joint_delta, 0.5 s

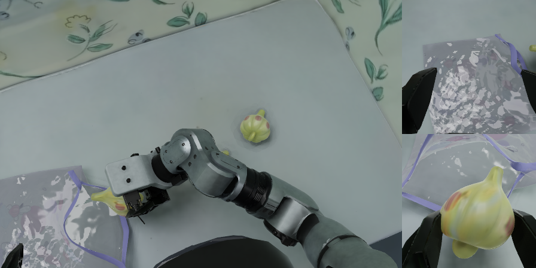R joints -54 -4 31 -1 -16 48 73, 245 100 91, -8 76 -65, 100 6 -5, 55. L joints -3 48 54 -41 2 85 -83, 217 290 176, 75 -28 -60, -32 -95 5, 82. Camera 109 9 713, 30 -11 -95, -33 -94 0

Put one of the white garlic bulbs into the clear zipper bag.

R475607531666486478408494
